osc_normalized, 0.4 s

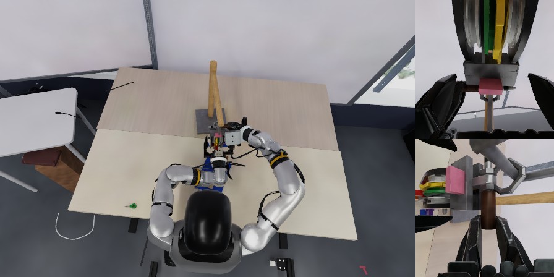R 424 -63 231, 62 59 -52, 58 9 81, 16. L 391 -19 188, 99 10 10, -10 100 0, 80. Camera -91 8 1041, 49 1 -87, 7 -100 2

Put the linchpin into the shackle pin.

[0.000, 0.000, 0.000, 0.000, 0.000, 0.000, 1.00, -0.144, 0.100, -0.023, -0.200, 0.208, -0.139, -0.08]
